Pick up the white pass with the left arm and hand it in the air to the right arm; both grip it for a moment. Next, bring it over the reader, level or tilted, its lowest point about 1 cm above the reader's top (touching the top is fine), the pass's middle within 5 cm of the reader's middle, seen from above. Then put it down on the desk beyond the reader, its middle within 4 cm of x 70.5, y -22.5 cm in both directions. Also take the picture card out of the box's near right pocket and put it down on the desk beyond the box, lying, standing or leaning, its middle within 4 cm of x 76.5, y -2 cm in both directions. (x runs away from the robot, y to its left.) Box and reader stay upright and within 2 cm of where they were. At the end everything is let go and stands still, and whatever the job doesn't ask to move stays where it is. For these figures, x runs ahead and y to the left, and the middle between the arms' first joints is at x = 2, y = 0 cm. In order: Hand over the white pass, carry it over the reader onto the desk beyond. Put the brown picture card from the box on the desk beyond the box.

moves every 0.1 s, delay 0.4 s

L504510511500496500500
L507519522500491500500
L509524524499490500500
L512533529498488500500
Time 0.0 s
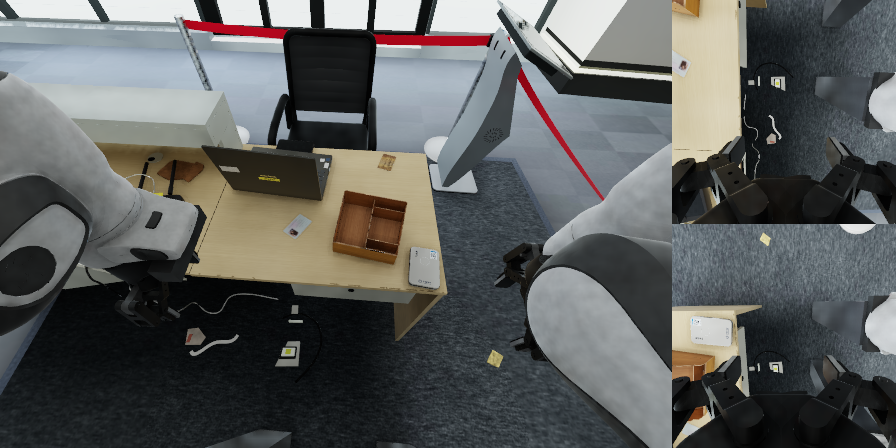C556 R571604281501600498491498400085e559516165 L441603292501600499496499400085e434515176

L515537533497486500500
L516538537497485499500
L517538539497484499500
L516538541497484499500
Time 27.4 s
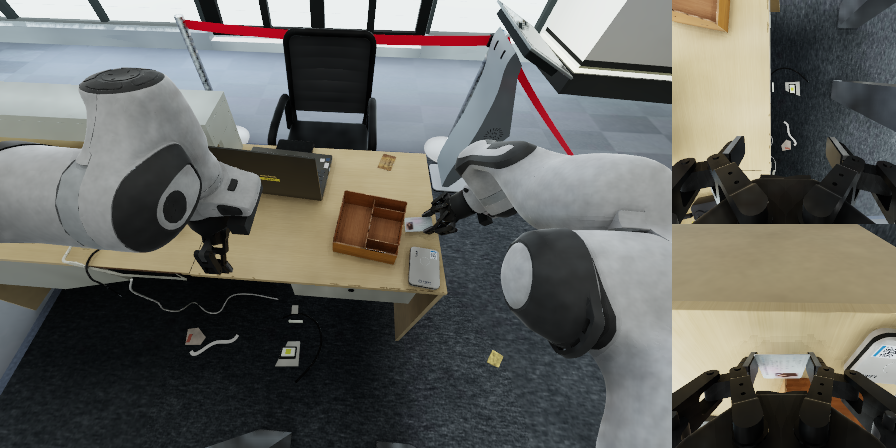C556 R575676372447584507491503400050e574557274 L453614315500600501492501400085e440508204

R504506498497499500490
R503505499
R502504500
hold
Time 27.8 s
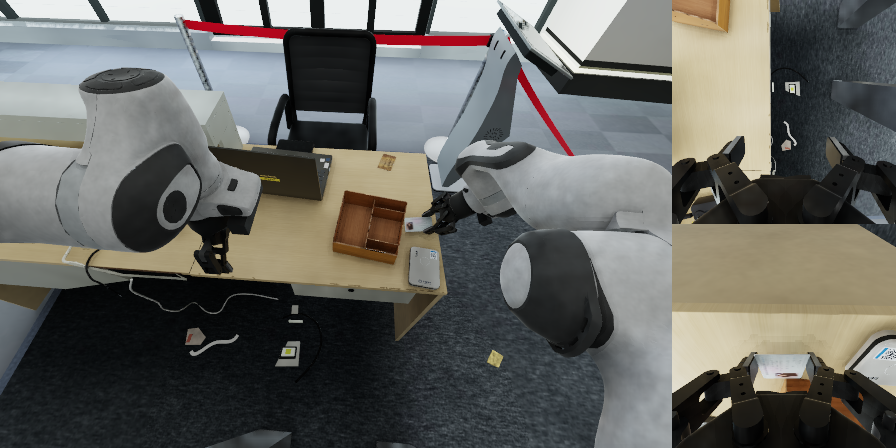C556 R576677372447584506491502400050e574558274 L453614315500600501492501400085e440508204

hold
R499498500
R499498500
R499498499
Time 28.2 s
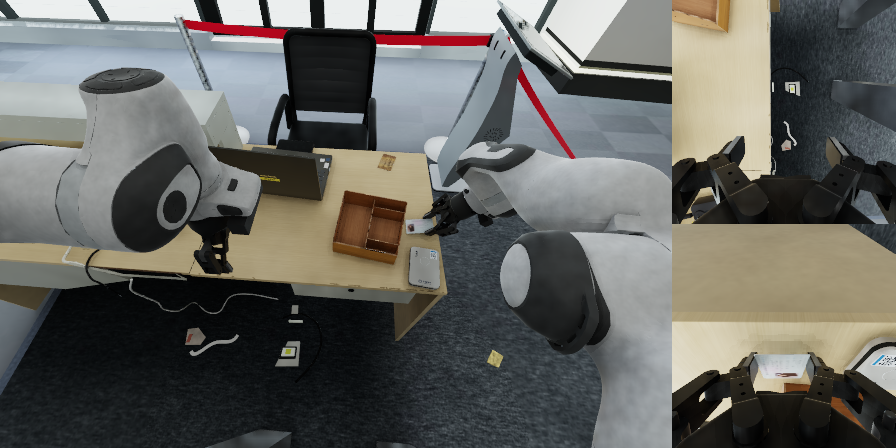C556 R577678372446584504492500400050e575560275 L453614315500600501492501400085e440508204

R500498499
R500499499
R500499499
R500499499
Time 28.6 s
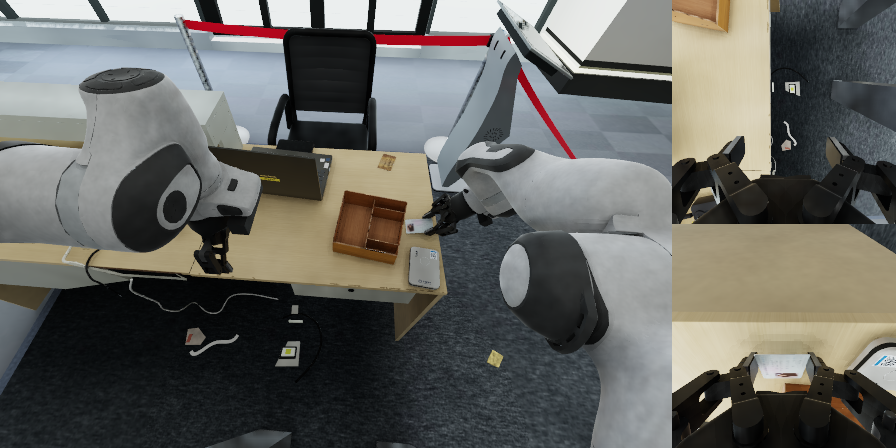C556 R576678372446584505492500400050e575560275 L453614315500600501492501400085e440508204

R500499499
R500498499500500500520
R500498499500500500520
R500498499500500500520
R500498499499500500515
R500498499
R500498499
R502478498
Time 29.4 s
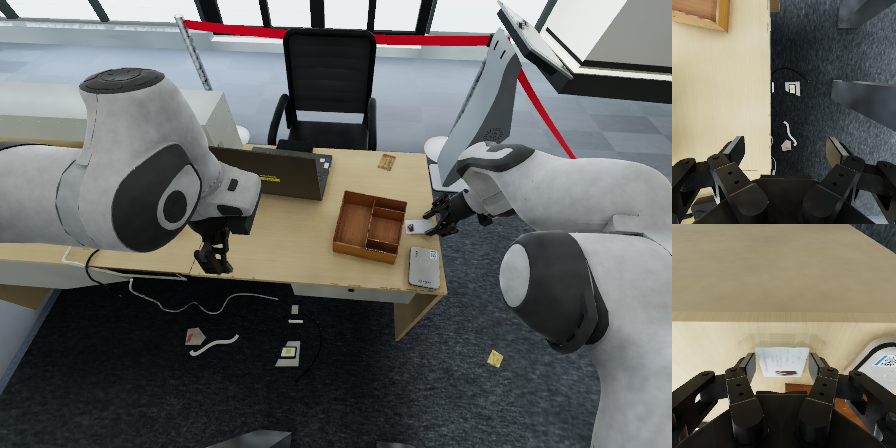C556 R576678372446584505492500400062e575560275 L453614315500600501492501400085e440508204

R504460496
R503438491501501500500
R501424485
R489425470504503501500
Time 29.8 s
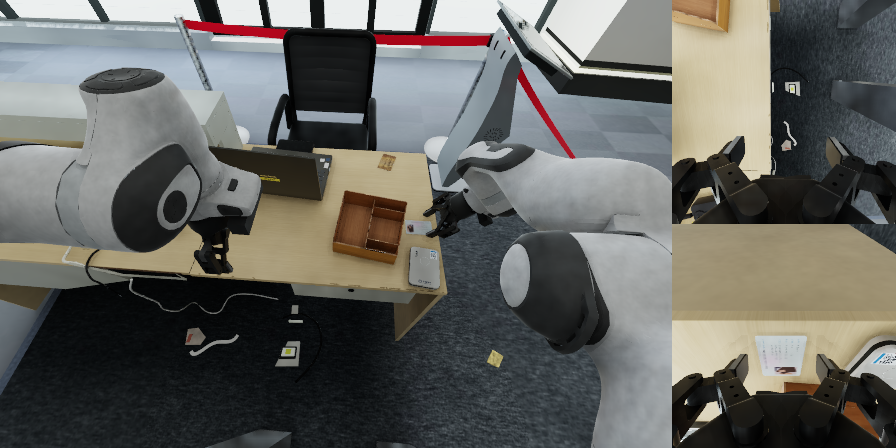C556 R576677372446584504492500400071e575558274 L453614315500600501492501400085e440508204

R477431457506504502500
R468451450507505502500
R463468449509505502500
R461481452510505502500
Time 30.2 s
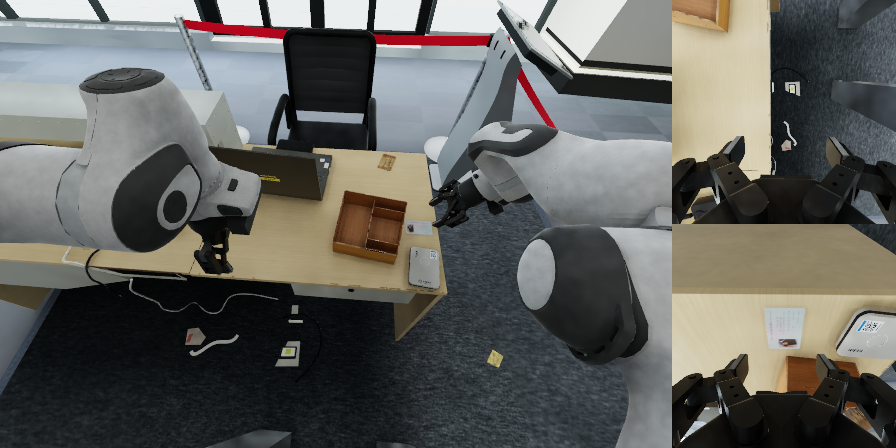C556 R577661373446584505492501400071e575550270 L453614315500600501492501400085e440508204

R470492462509504501500
R471494464509505501500
R471493467510505501500
R468491465511506501500
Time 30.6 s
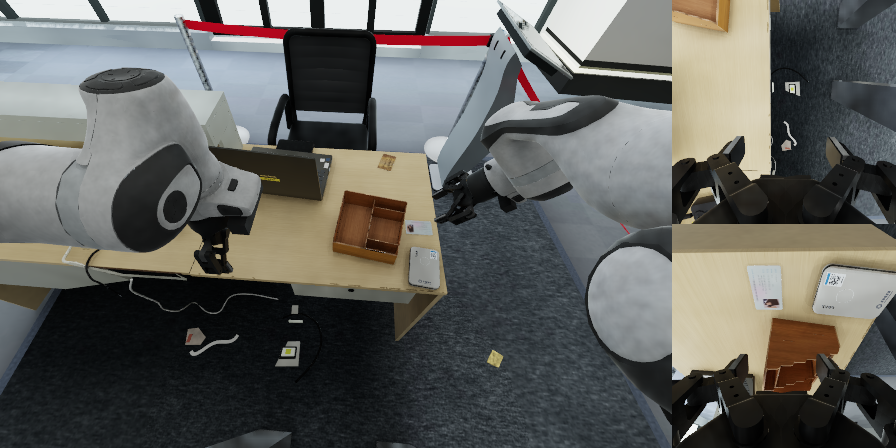C556 R569643361444582513488507401071e571531256 L453614315500600501492501400085e440508204

R474492470509505500500
R471497471509505500500
R468501473509505500500
R465505474509505500500
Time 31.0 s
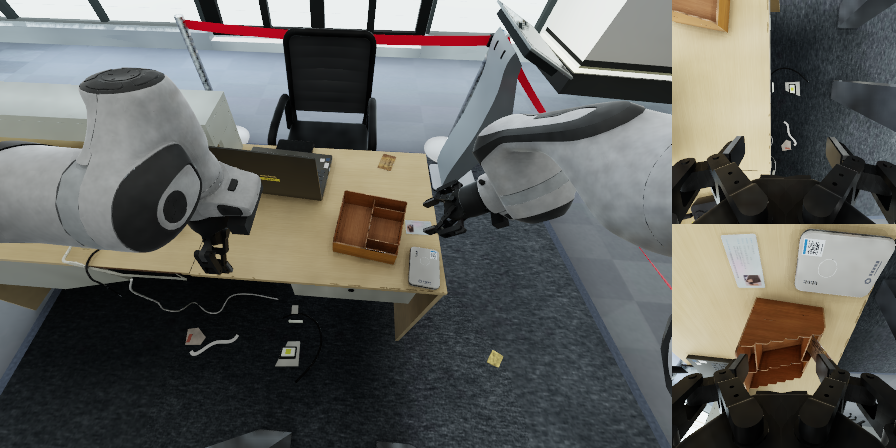C556 R560641352443580520484513402071e568523247 L453614315500600501492501400085e440508204

R471507477507504499500
R474510482506503499500
R479511487505503498500
R483512491505503498500
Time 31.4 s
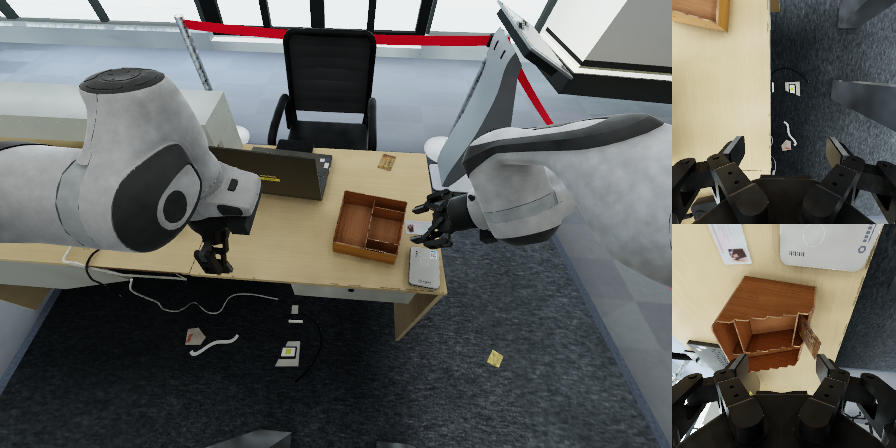C556 R549640345442576528480520404071e565518239 L453614315500600501492501400085e440508204

R486512493504503498500
R489511494504503498500
R492510495503503498500
R495510495503503498500
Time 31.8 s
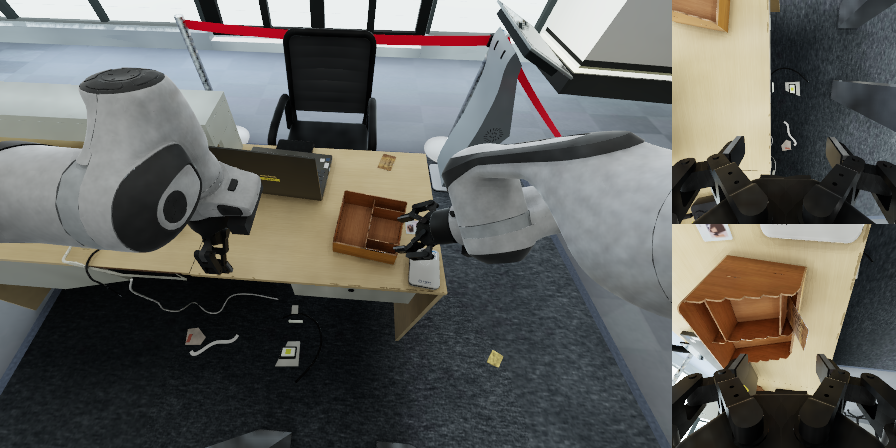C556 R541642341442575532478523405071e562516237 L453614315500600501492501400085e440508204

R495510496503502498500
R495510496503502498500
R495511496503502498500
R497511497502502498500
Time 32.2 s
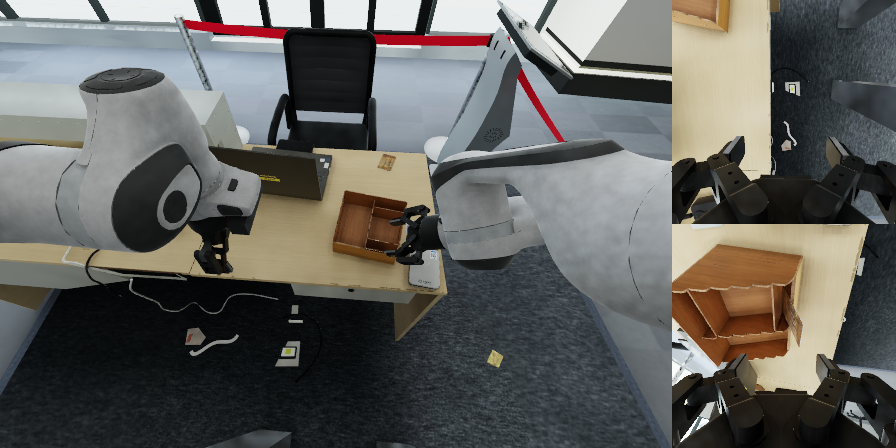C556 R537643340442574533477524406071e561516237 L453614315500600501492501400085e440508204

R499510497502502497500
R502510498501502497500
R503509499501502497500
R503509499501502497500
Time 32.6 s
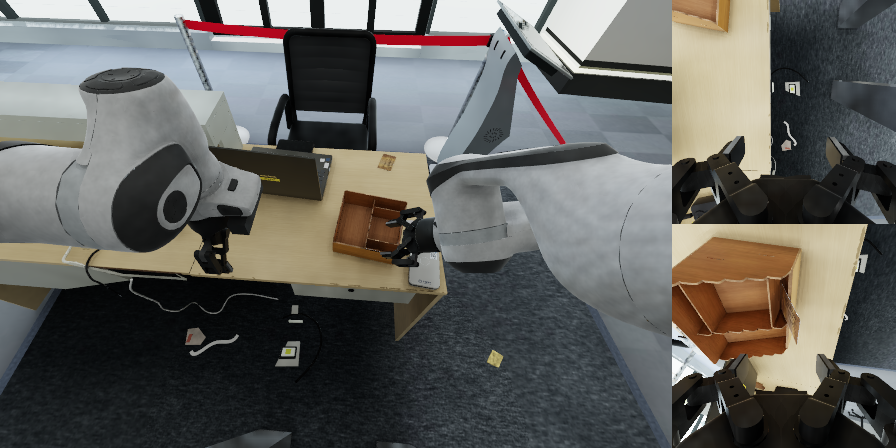C556 R534644339441573535477526406071e561516237 L453614315500600501492501400085e440508204

R503509499501502497500
R502508498
R501507499
R500505500
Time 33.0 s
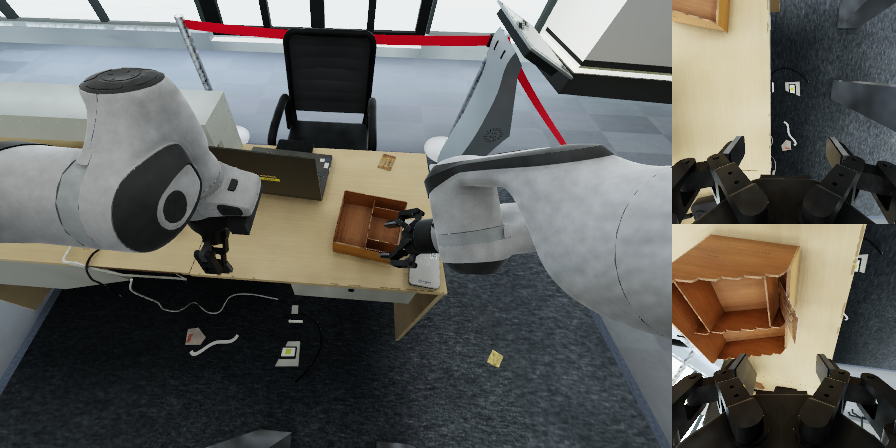C556 R534644339442573535476526406071e560516237 L453614315500600501492501400085e440508204

R501502501
R501501502
R500499502
R500499502
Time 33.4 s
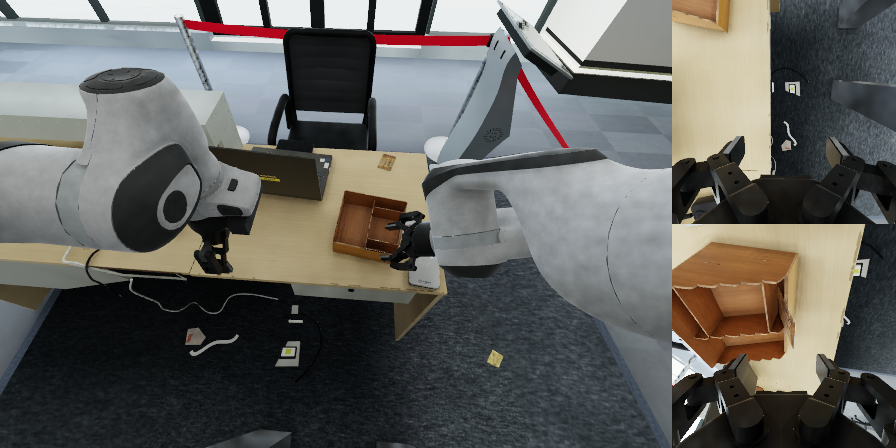C556 R534646338444574536476527407071e560516237 L453614315500600501492501400085e440508204

R500499502
R500499502
R500499502
R500499502
R500499502
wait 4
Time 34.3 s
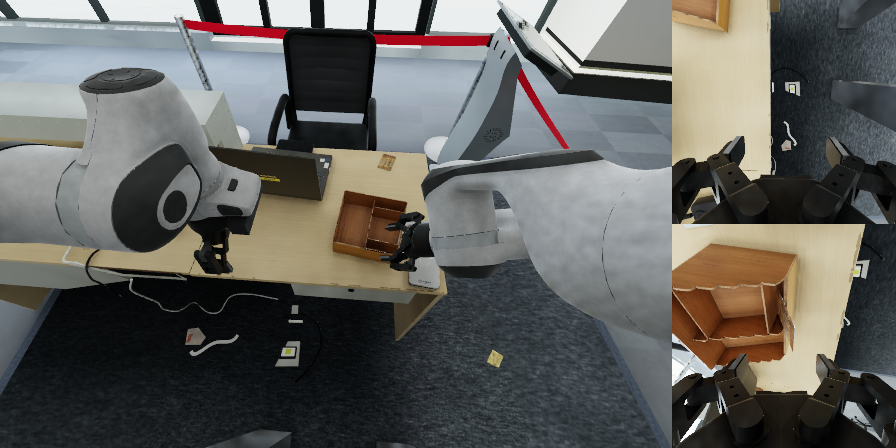C556 R534646338444575536476527407071e560517237 L453614315500600501492501400085e440508204

R498510504500500501484
R496517506500500501484
R495520507500500500485
R494521508
R495519508
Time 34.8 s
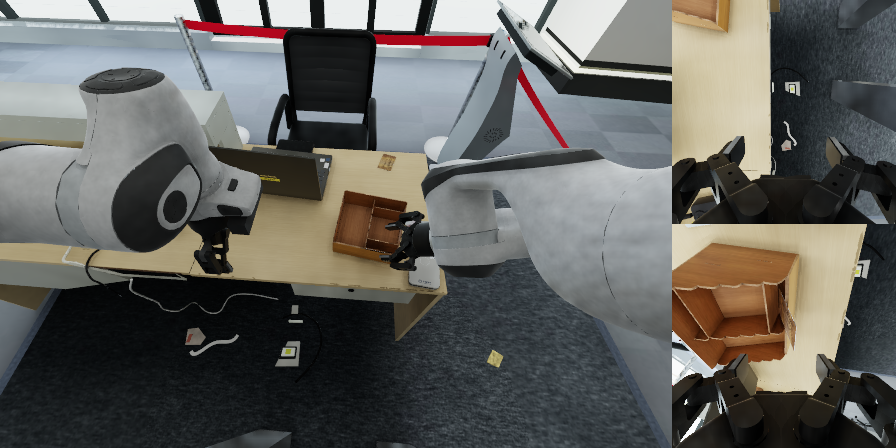C556 R534646339444574537475528407070e560517238 L453614315500600501492501400085e440508204

R495516508
R496513507
R496510506
R497509506
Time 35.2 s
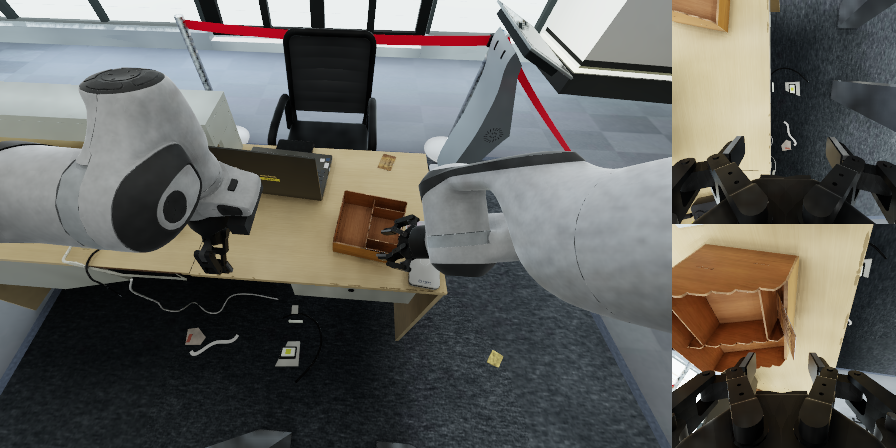C556 R533652340444574537475527407055e560519242 L453614315500600501492501400085e440508204

R497509505
R497509505
R497506504
R498504503
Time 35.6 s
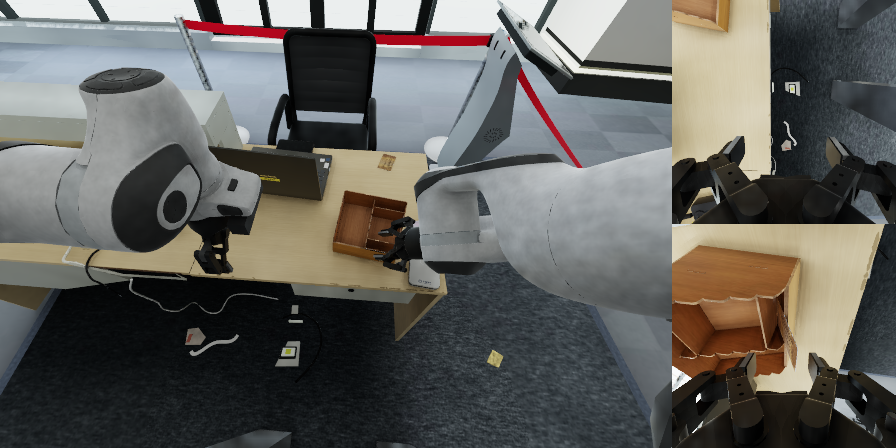C556 R532656342444574537475527407055e560522246 L453614315500600501492501400085e440508204

R498501502
hold
hold
hold
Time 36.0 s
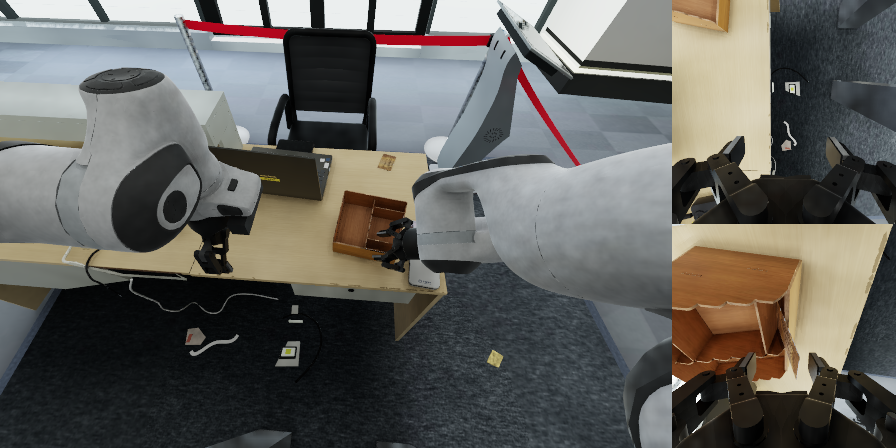C556 R532658342444574537475527407055e559523248 L453614315500600501492501400085e440508204

hold
R499499500500500500460
R500499500500500500460
R501500500500500500460
R501500500500500500461
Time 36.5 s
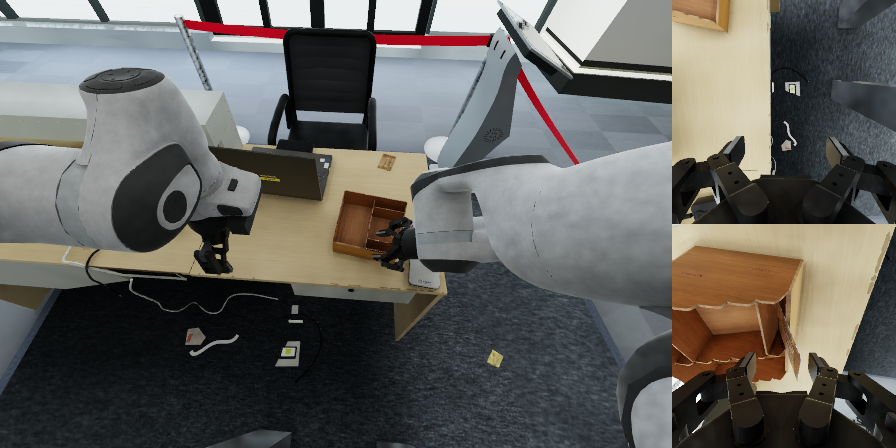C556 R531658343444574537475527407055e559523248 L453614315500600501492501400085e440508204

R501500500500500500476
R501500500500500500485
hold
hold
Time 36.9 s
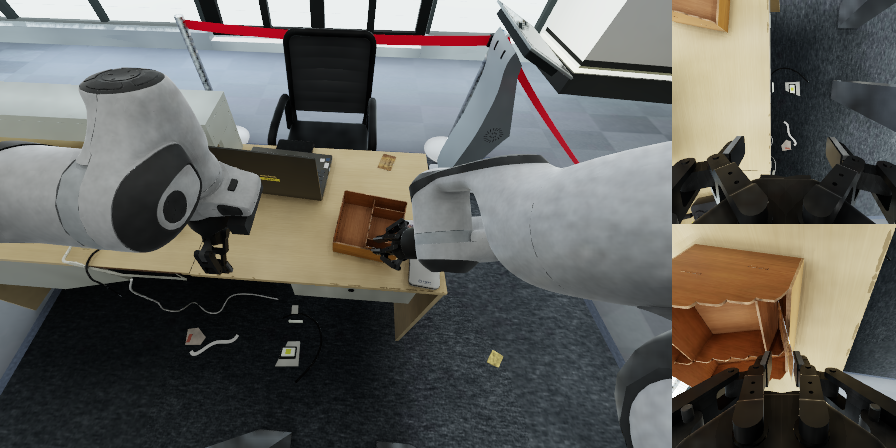C556 R531658343444574537476528407015e559523248 L453614315500600501492501400085e440508204

hold
hold
hold
hold
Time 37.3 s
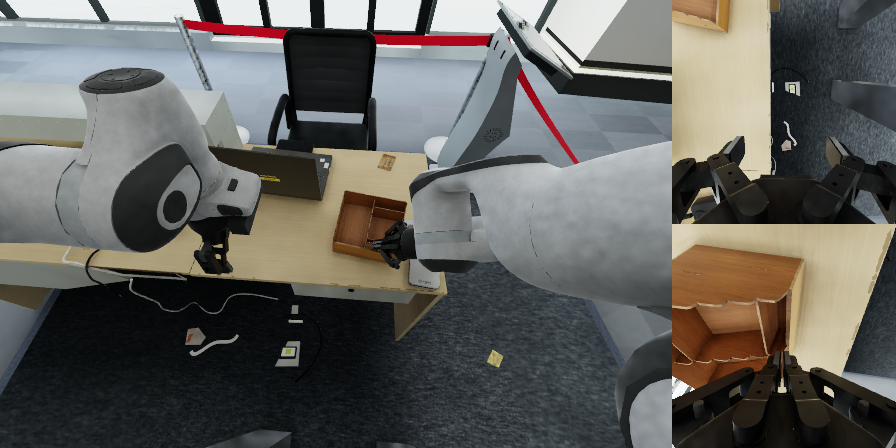C556 R531658343444574537476528407003e559523248 L453614315500600501492501400085e440508204

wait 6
R501484495
R501468490
R501446484
R501427477500499500497
R501425482505492501497
R501430489509486501497
R503446499512481501497
R505463508512478501497
R504475516513476500497
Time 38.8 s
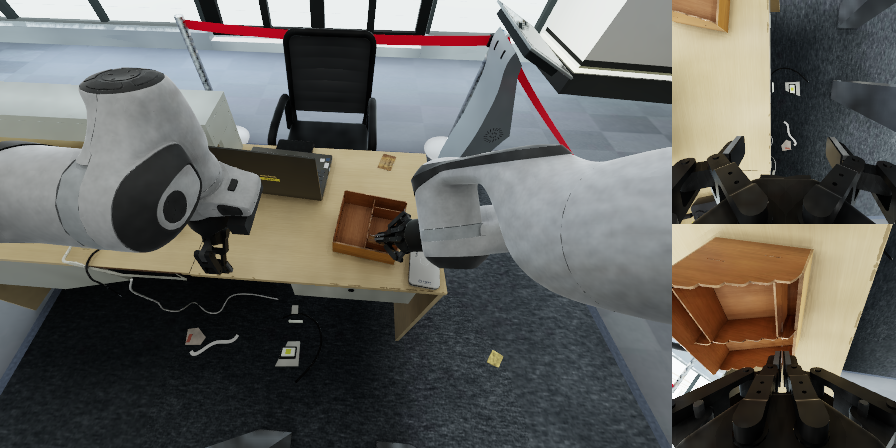C556 R532644343444574538477531408003e560518240 L453614315500600501492501400085e440508204

R503481524513476500497
R499485532514476500497
R496490538514476500497
R493496543514476499497
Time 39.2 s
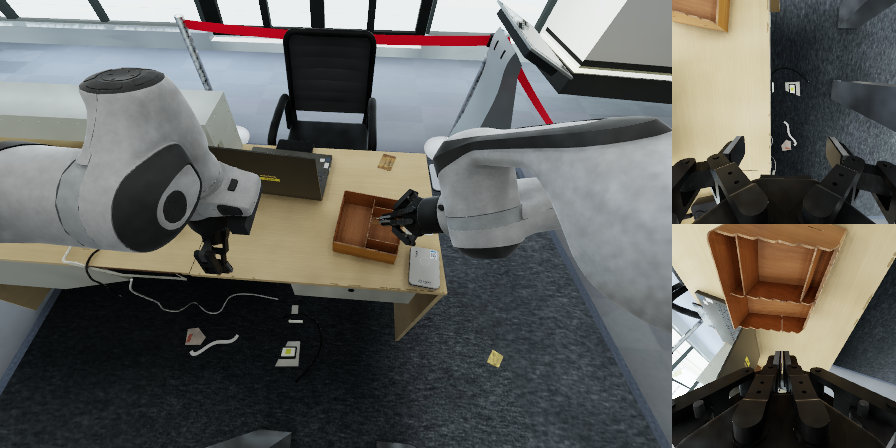C556 R533629345438569538492542410003e561514232 L453614315500600501492501400085e440508204

R491501547513476499497
R492504536509481500497
R491506538508482500497
R490507539509482500497
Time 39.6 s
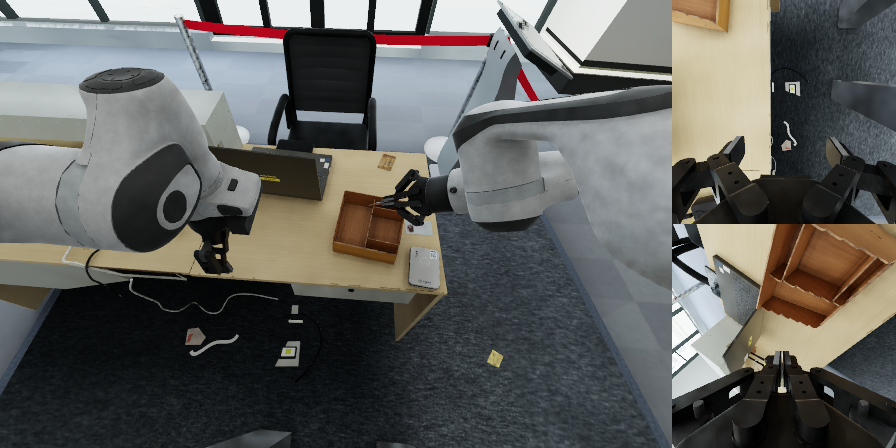C556 R533622356430562534513558420003e563517238 L453614315500600501492501400085e440508204

R491505536508483500497
R490504540509482500497
R489505542509481500497
R489504539508482500497
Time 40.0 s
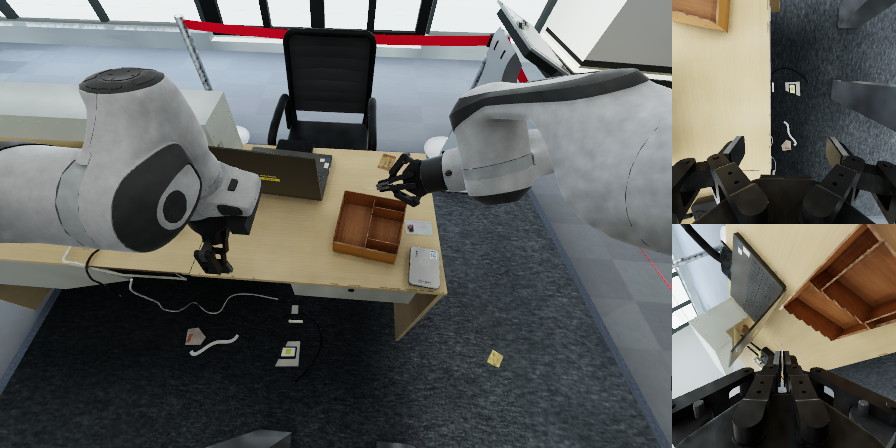C556 R531622366425560529525566429003e565523248 L453614315500600501492501400085e440508204

R489507542509482500497
R489510543510481500497
R490510538509483500497
R492522532508484500497
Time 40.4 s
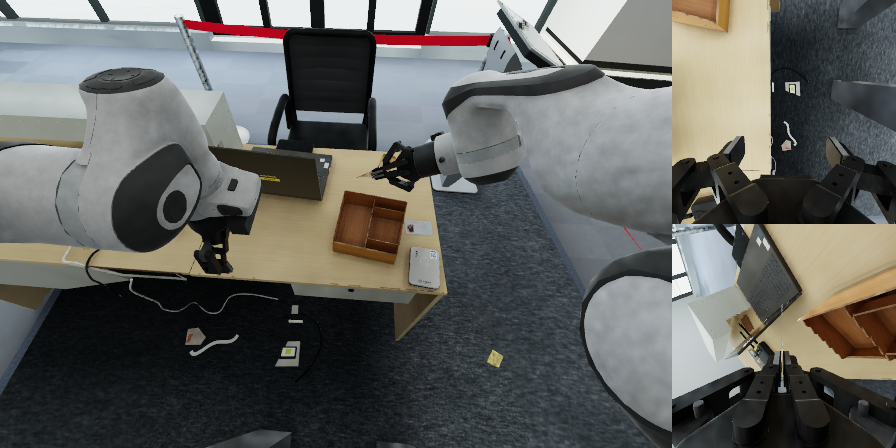C556 R528623378422557524536573442003e566532258 L453614315500600501492501400085e440508204

R494532527508484500497
R495538522507485500497
R496544514506487500497
R498546507504490500497
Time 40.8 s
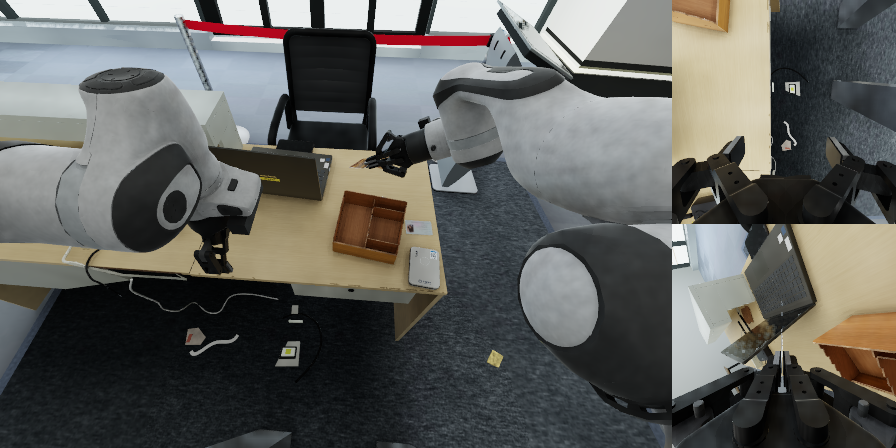C556 R525626390419556517545579458003e567546269 L453614315500600501492501400085e440508204

R499546500503491500497
R499532498502493500497
R499531496501494500497
R499532495501495500497
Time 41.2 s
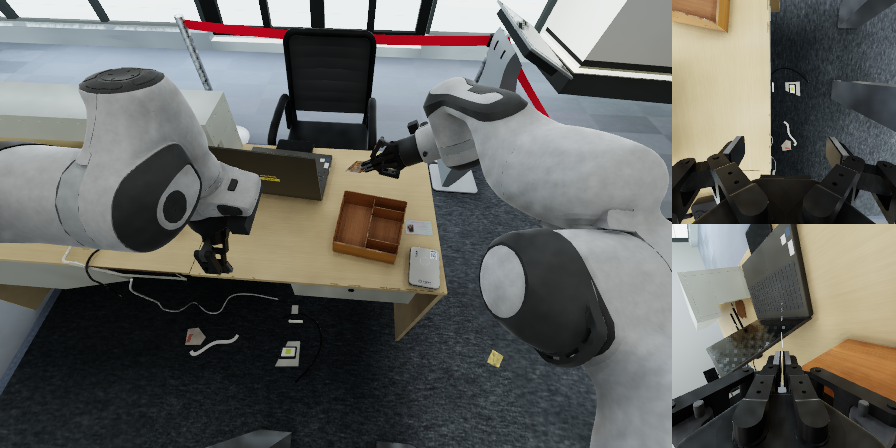C556 R523639395417555512549581469003e568560276 L453614315500600501492501400085e440508204

R499535494500496500497
R499530495500497500497
R500529497
R500525499
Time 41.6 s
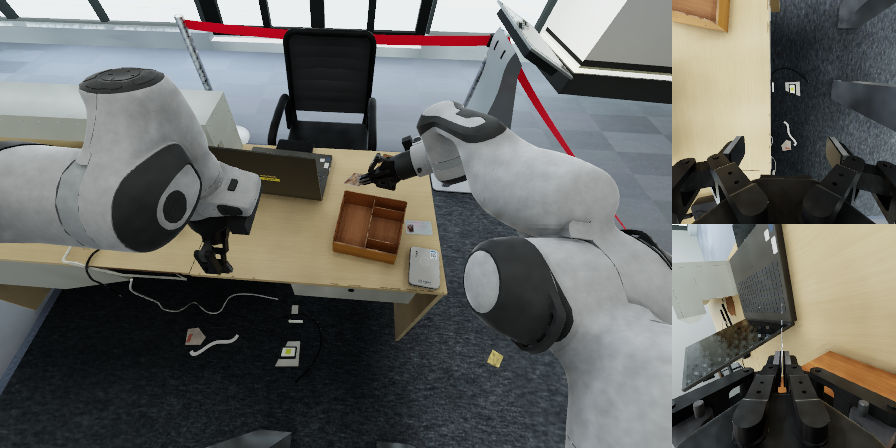C556 R523650395417555510550582473003e568568279 L453614315500600501492501400085e440508204

R500521500
R499518500
R499514500
R499511501
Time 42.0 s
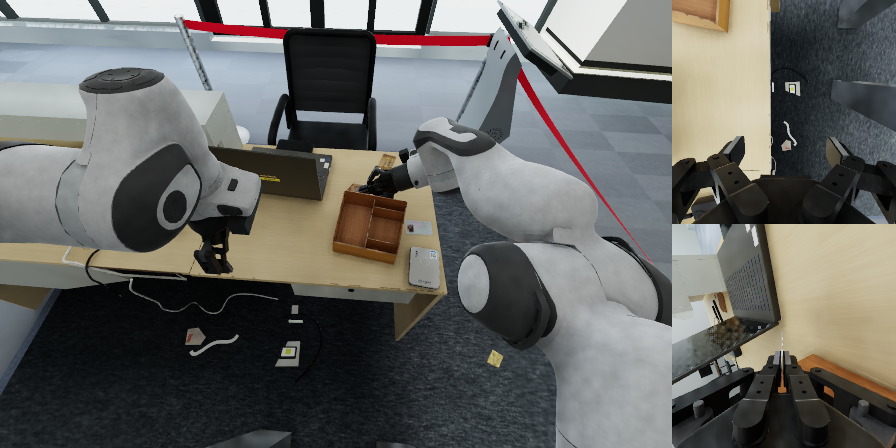C556 R523661392416554509551582474003e569574280 L453614315500600501492501400085e440508204

R499509501
R499508501
R499508501
R500509501
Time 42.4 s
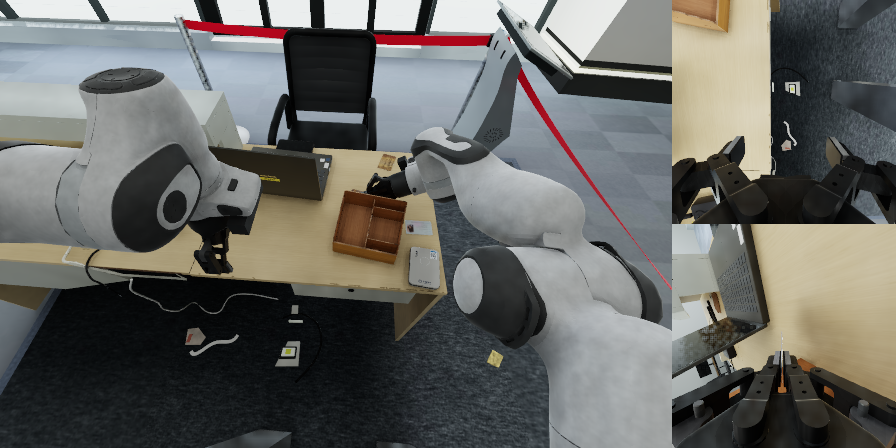C556 R523667392416554509551582474003e569577281 L453614315500600501492501400085e440508204

R500507501
R500504501
hold
hold
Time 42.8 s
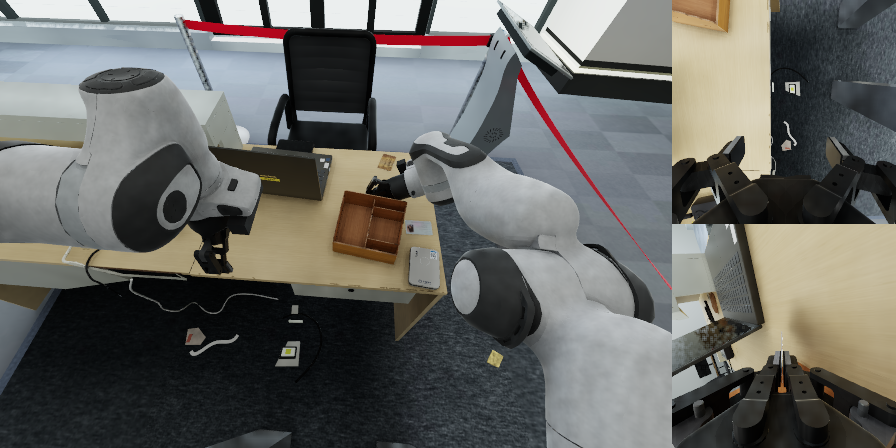C556 R523669392416554509551582474003e569579281 L453614315500600501492501400085e440508204

hold
hold
hold
R500500501499499500531
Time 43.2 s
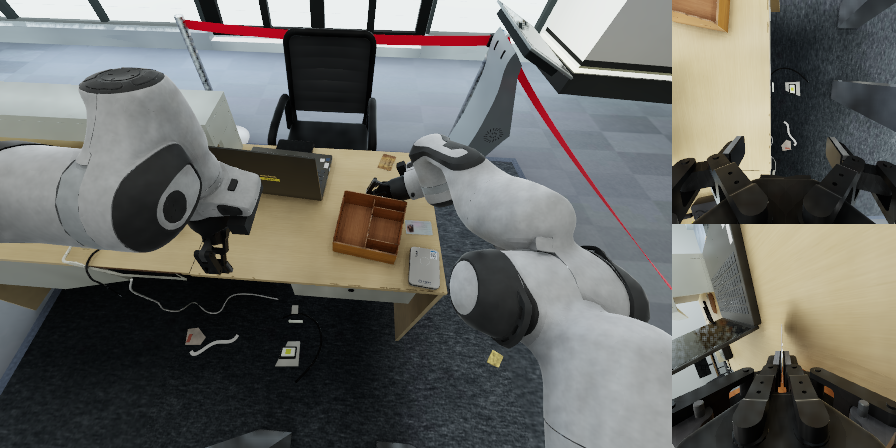C556 R523671391416554509550582474003e569580281 L453614315500600501492501400085e440508204

R500500501499500500531
R500500500499500500531
R500500499499500500519
R500500498499500500507
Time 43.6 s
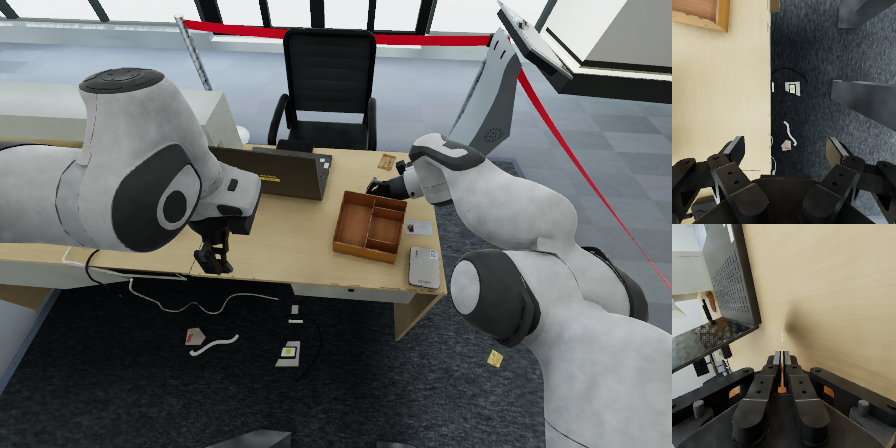C556 R523671392416554508551582476003e569581281 L453614315500600501492501400085e440508204

R500499499
R512493498
R523487498
R539476497
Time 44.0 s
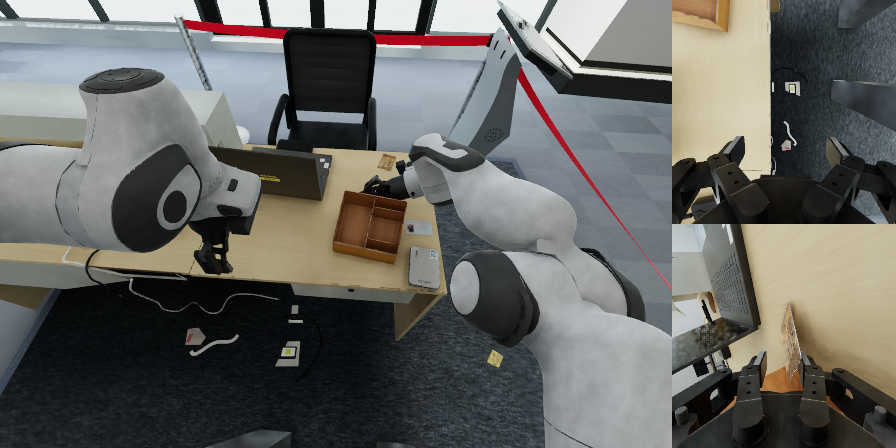C556 R523671392417555508551582475033e569581281 L453614315500600501492501400085e440508204

R551466494
R553453491
R551444489
R545439487
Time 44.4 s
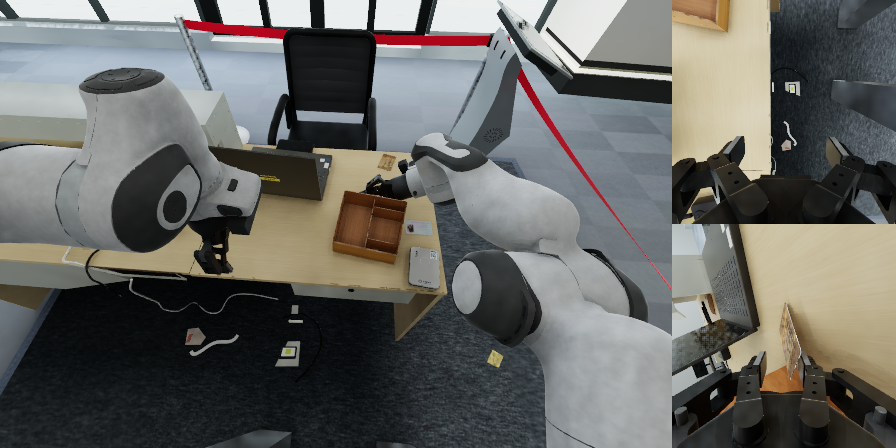C556 R526670393417555509552582475034e571581281 L453614315500600501492501400085e440508204

R539438484
R523456484498498499500
R510474483497498499500
R500491484497498499500
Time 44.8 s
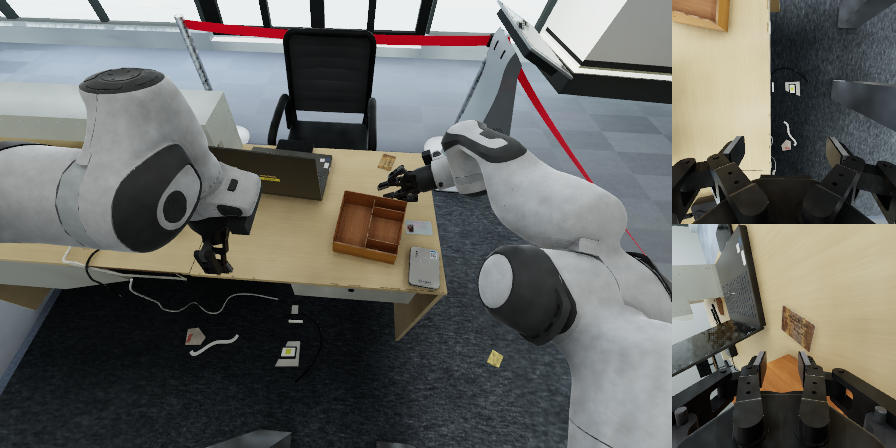C556 R544657394416554510550583476034e578576279 L453614315500600501492501400085e440508204

R495500485497498499500
R495502486
R496500488
R498498489
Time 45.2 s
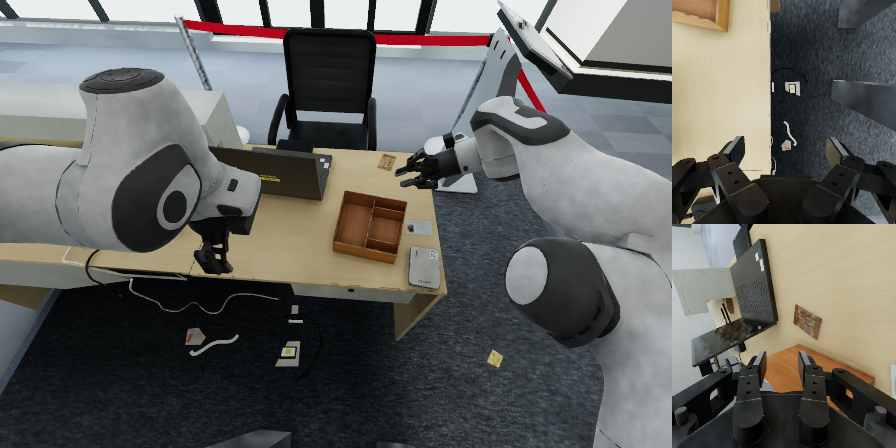C556 R551645393416554510550583476034e582570277 L453614315500600501492501400085e440508204

R499497491
R500497494
R500499496
hold
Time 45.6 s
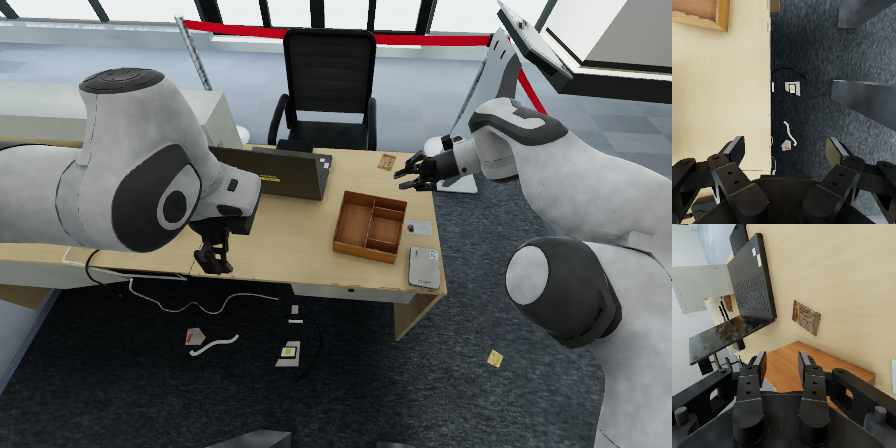C556 R550646391416554508551582475034e581569277 L453614315500600501492501400085e440508204

R499502500
R499502502
R499501503
R499500504
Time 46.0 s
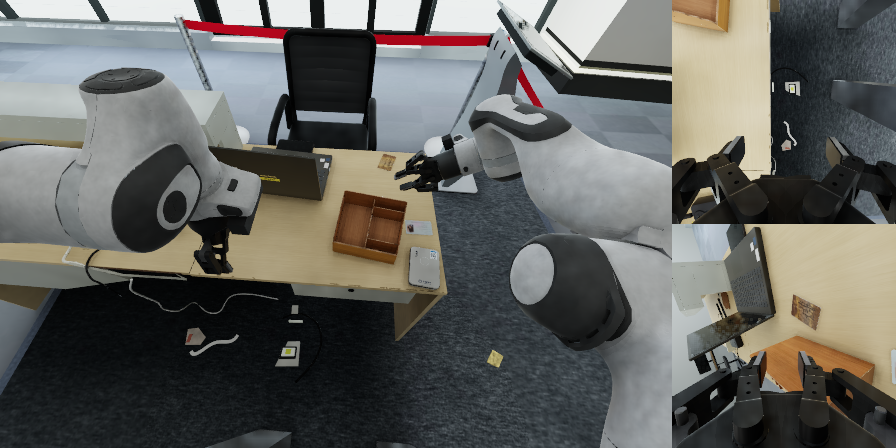C556 R550645389417555507552581474034e581566276 L453614315500600501492501400085e440508204

R500500504
R500500504
R500500504
R500501504
